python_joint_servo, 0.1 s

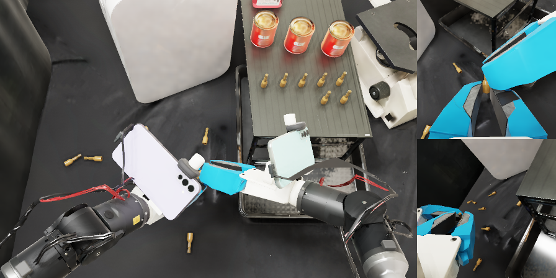R joints 2 70 -35 77 52 75, 290 -33 178, 44 77 -47, 42 -63 -65, 16. L joints -43 69 -51 1 33 138, 280 -10 155, 49 -49 -72, -74 -67 -5, 11. Camera 47 -20 886, 40 -1 -92, 1 -100 2
right.servo_j([0.029, 1.218, -0.618, 1.351, 0.915, 1.314])
right.gripper.move(0.016)
left.servo_j([-0.752, 1.196, -0.885, 0.026, 0.584, 2.413])
left.gripper.move(0.011)

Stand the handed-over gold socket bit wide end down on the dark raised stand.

right.servo_j([0.029, 1.218, -0.618, 1.349, 0.915, 1.313])
right.gripper.move(0.013)
left.gripper.move(0.000)
